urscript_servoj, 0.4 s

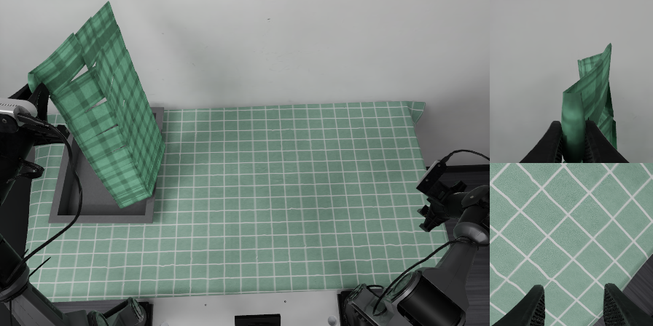R joints -45 83 -62 11 63 -95, 229 -475 170, 25 -2 -97, 68 -70 19, 36. L joints 29 75 -115 -45 64 29, 331 307 589, 97 -16 -16, -16 -99 0, 11. Camera 13 3 1046, 38 -2 -93, -5 -100 0
servoj([-0.7862, 1.4425, -1.0774, 0.1998, 1.1065, -1.6663]) # right
rq_move(164) # right
servoj([0.5085, 1.3024, -2.0063, -0.7806, 1.1107, 0.5081]) # left
rq_move(226) # left

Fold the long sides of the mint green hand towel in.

rq_move(167) # right
servoj([0.5530, 1.3007, -2.0088, -0.8032, 1.0851, 0.5121]) # left
rq_move(255) # left
